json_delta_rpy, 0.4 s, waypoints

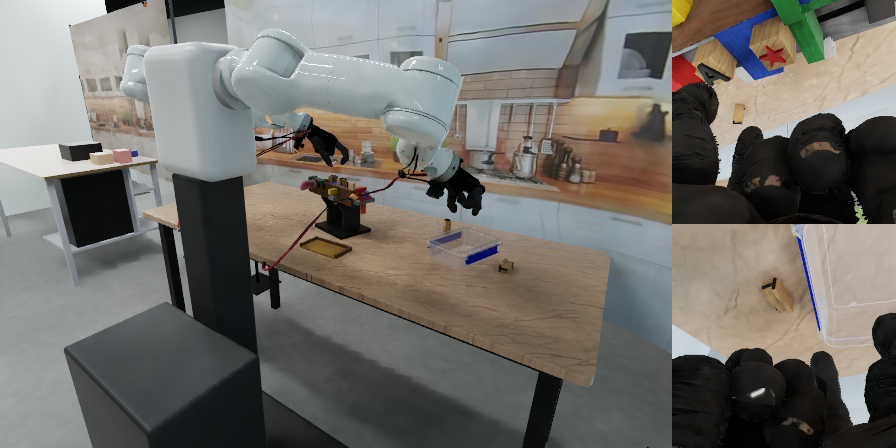R 460 -456 166, 33 24 -91, -49 87 6, 37, tips -13 -125 195, -15 -175 194, 6 -121 124, 17 -127 123, 27 -118 106. L 484 -1 243, -10 -48 -87, 96 -27 5, 34, tips -8 115 197, -14 161 201, 3 115 136, 20 117 137, 34 114 113. Camera -528 -766 485, 75 57 -34, 60 -80 0

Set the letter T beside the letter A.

{"right": {"position": {"x": 33.4, "y": -87.8, "z": -80.9}, "rotation": {"roll": -5.7, "pitch": 5.2, "yaw": -27.6}, "grip": 0.38, "middle": {"middle_x": 0.0, "middle_y": 0.0, "middle_z": -0.1}, "ring": {"ring_x": 0.0, "ring_y": 0.0, "ring_z": -0.1}}, "left": {"position": {"x": 0.1, "y": 0.2, "z": -0.1}, "rotation": {"roll": -0.1, "pitch": -0.1, "yaw": -0.1}, "grip": 0.38, "thumb": {"thumb_x": 0.1, "thumb_y": 0.0, "thumb_z": 0.0}, "middle": {"middle_x": -0.1, "middle_y": 0.0, "middle_z": -0.2}, "little": {"little_x": -0.1, "little_y": 0.0, "little_z": -0.1}}}
